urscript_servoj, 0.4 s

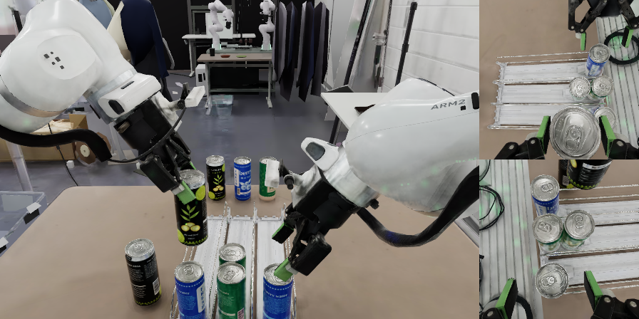R joints 48 -34 -7 -156 34 142 -69, 297 -77 179, 3 56 -83, 100 -5 0, 77. L joints -51 -25 17 -133 -23 125 70, 369 71 272, -2 -53 -85, -100 4 0, 58. Camera -140 -21 567, 90 1 -43, 1 -100 -1
servoj([0.8363, -0.5979, -0.1234, -2.7272, 0.5922, 2.4838, -1.2019]) # right
rq_move(12) # right
servoj([-0.8904, -0.4367, 0.2922, -2.3222, -0.4051, 2.1775, 1.2154]) # left
rq_move(72) # left

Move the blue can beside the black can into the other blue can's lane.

servoj([0.9226, -0.5081, -0.1822, -2.7895, 0.7136, 2.6332, -1.3391]) # right
rq_move(58) # right
servoj([-0.8866, -0.4915, 0.2662, -2.3732, -0.3932, 2.1889, 1.1849]) # left
rq_move(198) # left
